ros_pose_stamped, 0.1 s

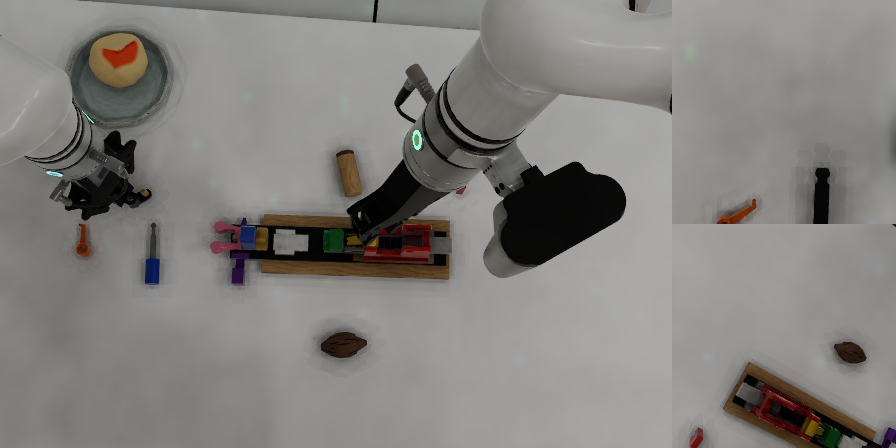R 313 -9 185, -18 26 -95, -51 80 31, 18. L 366 254 38, -3 -5 -100, 89 -45 0, 10. Camera 159 19 910, 21 1 -98, 5 -100 0
right_pose: {position: {x: 0.3129, y: -0.0092, z: 0.1846}, orientation: {x: 0.278, y: -0.947, z: -0.150, w: 0.049}}
right_gripper: {position: 0.0178}
left_pose: {position: {x: 0.3656, y: 0.2540, z: 0.0384}, orientation: {x: 0.852, y: 0.523, z: -0.025, w: 0.014}}
left_gripper: {position: 0.0096}

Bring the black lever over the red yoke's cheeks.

right_pose: {position: {x: 0.3119, y: -0.0188, z: 0.1829}, orientation: {x: 0.288, y: -0.938, z: -0.181, w: 0.060}}
right_gripper: {position: 0.0182}
left_pose: {position: {x: 0.3656, y: 0.2540, z: 0.0383}, orientation: {x: 0.851, y: 0.524, z: -0.025, w: 0.013}}
left_gripper: {position: 0.0000}
